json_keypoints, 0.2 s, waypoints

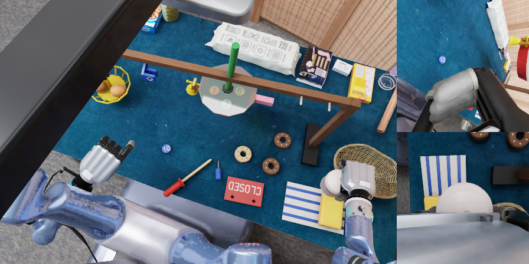R 343 -453 146, -4 17 -99, 99 11 -2, 69, tips -23 62 137, -29 149 136, -29 83 76, -47 87 73, -63 88 64. L 194 156 230, 66 -32 -67, 51 -47 72, 37, tips 32 81 134, 38 136 133, 36 85 76, 53 87 71, 70 91 66. Camera 21 -129 1083, 32 13 -94, 36 -93 0
{"right": {"points": [347.5, -473.3, 263.8, 298.8, -458.1, 146.4, 387.3, -448.5, 144.7], "thumb": [-23.0, 62.3, 137.2], "index": [-29.2, 148.9, 136.3], "middle": [-29.3, 83.3, 76.2], "ring": [-47.1, 86.6, 73.0], "little": [-63.5, 88.0, 64.1]}, "left": {"points": [114.3, 194.4, 311.2, 208.4, 142.2, 250.9, 179.5, 168.8, 209.7], "thumb": [32.5, 80.7, 134.4], "index": [37.9, 136.2, 132.7], "middle": [35.9, 84.7, 76.5], "ring": [52.9, 86.7, 71.2], "little": [70.5, 91.1, 65.5]}}

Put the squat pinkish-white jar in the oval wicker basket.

{"right": {"points": [376.3, -496.7, 277.5, 350.7, -477.9, 159.8, 394.1, -477.0, 158.5], "thumb": [-23.0, 61.9, 137.3]}, "left": {"points": [114.4, 194.6, 311.3, 210.3, 140.8, 253.6, 178.0, 170.5, 207.4], "thumb": [32.5, 80.8, 134.3], "index": [37.9, 135.9, 132.6]}}
